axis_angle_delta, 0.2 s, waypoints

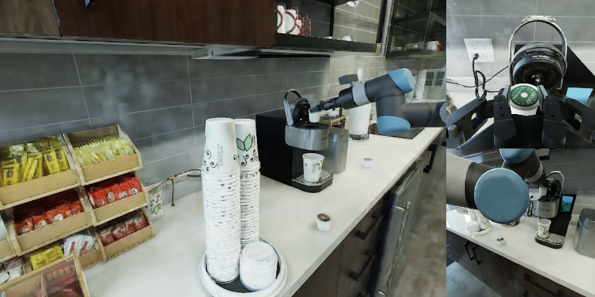R 714 -295 370, 93 9 -36, 10 -100 0, 36. Camera 164 510 516, 81 -51 -31, -55 -83 -6

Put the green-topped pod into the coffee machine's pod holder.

position: 1.1 -1.2 -0.8; rotation: -0.50 -0.53 0.68 0.1; gripper: 2.6
